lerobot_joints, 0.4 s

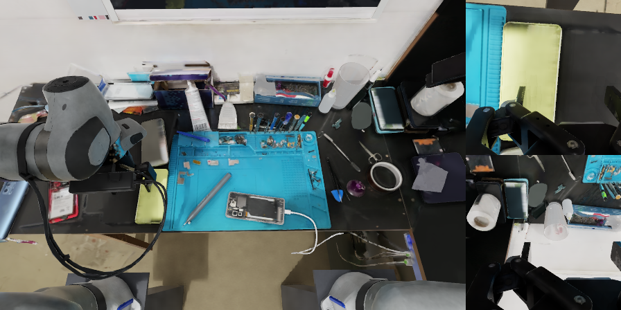R joints -5 -62 -6 -161 -3 126 -8, 347 -366 389, 45 -2 -89, 0 100 -3, 88. L joints -2 -3 -5 -165 -6 147 -4, 277 263 45, -26 -1 -97, -5 100 0, 87. Camera 73 -5 711, 42 0 -91, -1 -100 0
{"right_j1.pos": -5.0, "right_j2.pos": -62.2, "right_j3.pos": -5.6, "right_j4.pos": -161.0, "right_j5.pos": -2.8, "right_j6.pos": 125.8, "right_j7.pos": -7.6, "right_grip.pos": 100, "left_j1.pos": -2.3, "left_j2.pos": -3.2, "left_j3.pos": -5.0, "left_j4.pos": -165.2, "left_j5.pos": -6.0, "left_j6.pos": 147.0, "left_j7.pos": -4.2, "left_grip.pos": 100}

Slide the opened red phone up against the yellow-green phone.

{"right_j1.pos": -5.0, "right_j2.pos": -62.2, "right_j3.pos": -5.6, "right_j4.pos": -161.0, "right_j5.pos": -2.8, "right_j6.pos": 125.8, "right_j7.pos": -7.6, "right_grip.pos": 100, "left_j1.pos": 2.9, "left_j2.pos": -4.2, "left_j3.pos": 0.1, "left_j4.pos": -165.3, "left_j5.pos": -2.0, "left_j6.pos": 145.6, "left_j7.pos": -0.4, "left_grip.pos": 100}
